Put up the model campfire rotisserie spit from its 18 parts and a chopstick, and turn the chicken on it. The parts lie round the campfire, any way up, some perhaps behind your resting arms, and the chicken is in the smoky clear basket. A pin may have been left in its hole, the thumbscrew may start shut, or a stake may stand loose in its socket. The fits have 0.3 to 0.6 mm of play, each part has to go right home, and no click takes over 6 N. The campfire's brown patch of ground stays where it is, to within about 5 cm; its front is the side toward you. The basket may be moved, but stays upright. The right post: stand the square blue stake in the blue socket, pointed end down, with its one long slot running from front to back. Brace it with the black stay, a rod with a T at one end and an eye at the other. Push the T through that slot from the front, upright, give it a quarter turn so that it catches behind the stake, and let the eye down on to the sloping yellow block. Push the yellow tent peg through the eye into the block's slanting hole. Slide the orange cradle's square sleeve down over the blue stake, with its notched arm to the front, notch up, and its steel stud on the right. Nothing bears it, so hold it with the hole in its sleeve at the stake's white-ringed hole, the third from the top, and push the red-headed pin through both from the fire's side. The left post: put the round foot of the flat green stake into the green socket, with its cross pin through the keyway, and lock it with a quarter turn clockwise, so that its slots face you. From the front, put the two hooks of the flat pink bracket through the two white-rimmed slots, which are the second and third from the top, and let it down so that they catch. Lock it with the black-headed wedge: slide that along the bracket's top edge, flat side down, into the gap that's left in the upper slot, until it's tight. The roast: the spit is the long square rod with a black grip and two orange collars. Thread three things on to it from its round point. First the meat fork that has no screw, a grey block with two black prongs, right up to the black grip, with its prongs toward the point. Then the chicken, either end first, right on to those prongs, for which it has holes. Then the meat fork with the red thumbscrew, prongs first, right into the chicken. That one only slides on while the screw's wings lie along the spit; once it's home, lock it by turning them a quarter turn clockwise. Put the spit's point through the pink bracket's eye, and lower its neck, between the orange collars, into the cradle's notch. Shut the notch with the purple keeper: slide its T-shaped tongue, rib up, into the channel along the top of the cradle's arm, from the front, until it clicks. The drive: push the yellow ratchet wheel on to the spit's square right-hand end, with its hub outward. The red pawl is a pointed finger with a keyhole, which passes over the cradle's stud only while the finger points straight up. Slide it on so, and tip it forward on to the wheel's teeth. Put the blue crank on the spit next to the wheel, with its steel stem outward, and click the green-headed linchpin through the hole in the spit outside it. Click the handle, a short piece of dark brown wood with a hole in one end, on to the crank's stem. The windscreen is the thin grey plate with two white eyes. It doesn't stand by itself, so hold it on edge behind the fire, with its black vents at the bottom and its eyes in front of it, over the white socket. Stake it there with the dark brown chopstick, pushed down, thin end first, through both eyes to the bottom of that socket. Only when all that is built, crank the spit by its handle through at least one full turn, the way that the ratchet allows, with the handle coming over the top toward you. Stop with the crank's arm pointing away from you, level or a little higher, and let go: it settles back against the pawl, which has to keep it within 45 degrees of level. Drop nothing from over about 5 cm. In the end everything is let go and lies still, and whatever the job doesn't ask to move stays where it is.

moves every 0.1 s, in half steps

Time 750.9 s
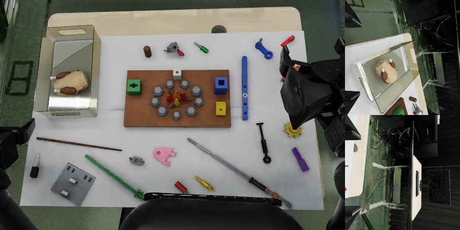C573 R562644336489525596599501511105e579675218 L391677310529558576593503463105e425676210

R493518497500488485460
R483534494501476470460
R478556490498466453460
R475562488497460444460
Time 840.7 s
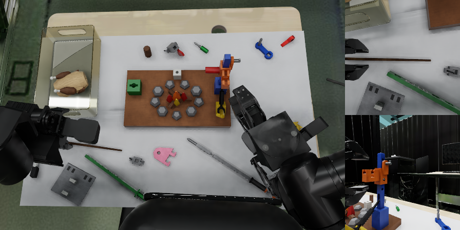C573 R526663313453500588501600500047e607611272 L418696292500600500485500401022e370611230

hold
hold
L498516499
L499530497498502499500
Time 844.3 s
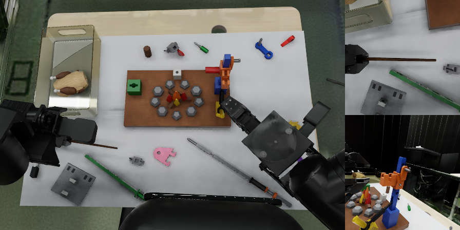C573 R519662305433518572530595505019e595587277 L417691293500600502483502402005e370609228

R481480465505452443500 L485414551527518508495
R483480466505454443500e345320472 L481414564536526512495
R483478466506454445500e338336445 L479414574543532518495
R482480472505462456500 L491418571541538521495
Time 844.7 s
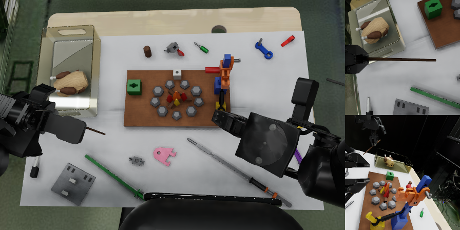C573 R514659297424544547559578521019e568555273 L413674306492596528461523411005e369604223

R487480476505472465500 L499420568538540522495
R492488488505486480500 L513426561535544520495
R499492497503496495500 L521430554530546521495
Re513500500 L536440545527548522495
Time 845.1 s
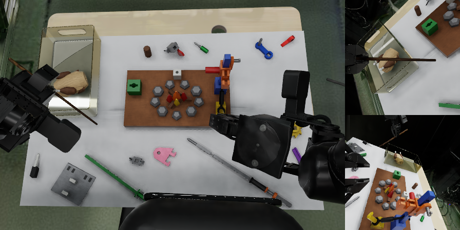C573 R513657294425552541565570528019e558546266 L417660318492585553431534436005e369602221

Re515502500 L548446540526550521495
L565460530521552521495
L572466525519552520495
L584478513516554518495
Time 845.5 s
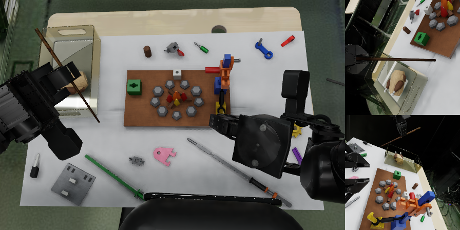C573 R513657294425552541565571528019e560546266 L431652323504575566408528473005e369604225

L588484505514556517495
L596496494511558514495
L597502485511556514495
L601514472509558513495
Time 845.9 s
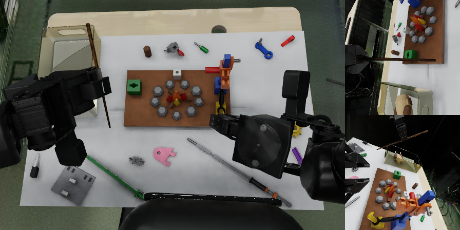C573 R513657294425552541565571528019e560546266 L451653321524571566403518515005e371608234

L607518464508560512495
L608526453506560511495e521548554
L607532446505560509495e527554556
L604536438504558506495
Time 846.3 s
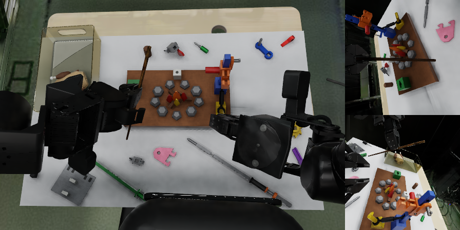C573 R513657294426552541565571528019e560546266 L474658311545571554418510556005e375616245

L602540433506558507495
L598544426505558504495
L593546424505556503495
L573542437504546502495
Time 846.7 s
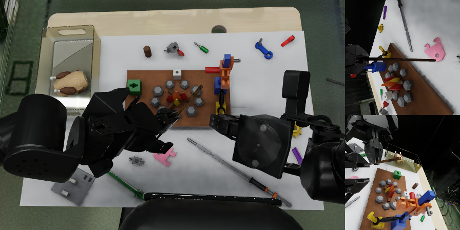C573 R513657294426552541565571528019e560546266 L493667297561570535447504584005e382624254

L558538445502536501495
L529520471502518501495
L509508486
hold
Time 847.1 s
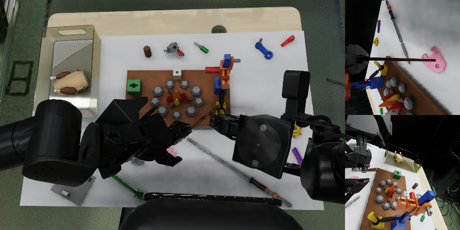C573 R513657294426552541565571528019e560546266 L498670292565570529457503590005e385627257

hold
R485504504503500499500
R472506507503500497500
R465510508
R467514514
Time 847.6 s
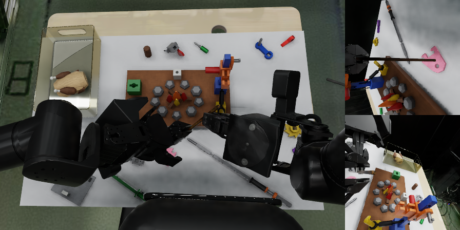C573 R508659296426553542566569529019e559548268 L498671292565570529457503590005e385627257

R474516512
R479512508e508518517
R489506504e511510510
R495500502
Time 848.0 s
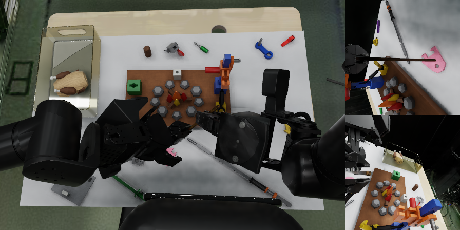C573 R506661297426553542566569529019e560551271 L498671292565570529457503590005e385627257

hold
hold
hold
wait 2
R499498502500500500482
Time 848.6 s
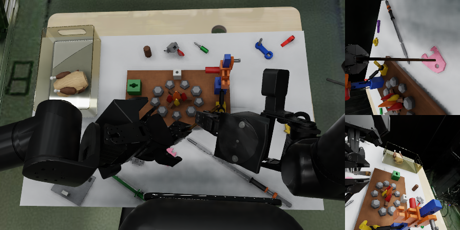C573 R505661297426553542566569529015e560551271 L498671292565570529457503590005e385627257

R499500502500500500482
R500500500500500500490
R500498500500498500495
R500498500500498500495
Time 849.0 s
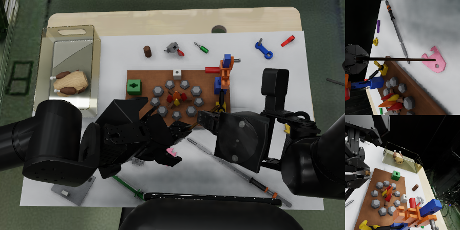C573 R505661298426553542566569529006e560551271 L498671292565570529457503590005e385627257

R500498500500500500495
hold
hold
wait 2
L500500500500500500528
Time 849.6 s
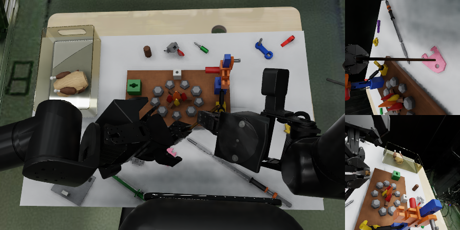C573 R505661298426553542566569529006e560551271 L498671292565570529457503590007e385627257

L500500500500500500528
L500500500500500500523
L500500500500500500507
hold
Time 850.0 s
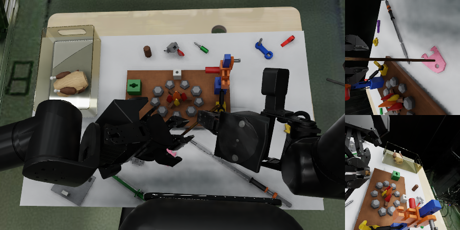C573 R505660298426553542566569529006e560551271 L498671292565570529457503590032e384627256

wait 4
R510510507499502502495 L486488496
R523518513499504502495 L473476492498498499500
R533512520491520509495 L452482493496492498500
R533500520486532516495 L440496492495486497500
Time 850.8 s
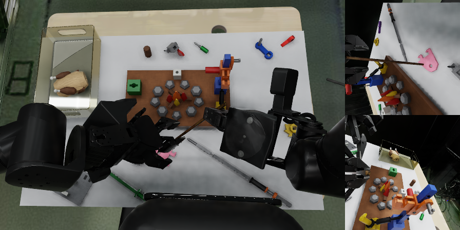C573 R510662301428551547565573521006e565554272 L491668290565571529454506589032e379622249

R527486517480540524495 L419534489489476499500
R522478515478544529495 L405564487484468501500
R518472517479546532495 L393580475482464505500
R518472517478546534495 L387580468482464505500
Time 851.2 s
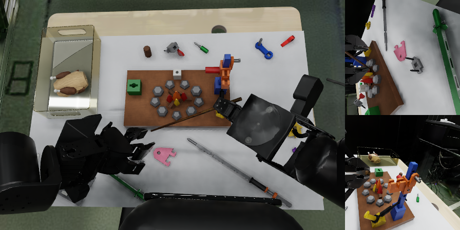C573 R516658304436546562551585489006e585558270 L471680287556574536435513575032e371611230

R518472517479544536495 L385572453484468506500
R519472520479544536495 L379566446487470509500
R521472521481544537495e565538479 L383550435488472512500
R520470523482544538495e551534480 L381540427489474515500
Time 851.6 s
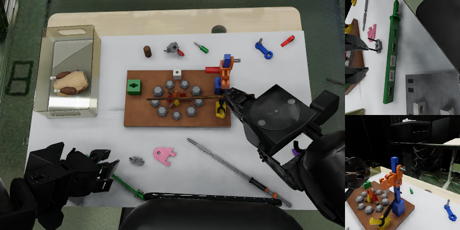C573 R521653308448542574521591464006e601566266 L447691277543581541420513558032e370592214

R524470524482544538495 L383522419491480515500e528382454
R526470525483544541495 L385508416491482515500e539376463
R528472526483544541495 L392492415492486518500
R529474527484544539495 L398480415492488518500
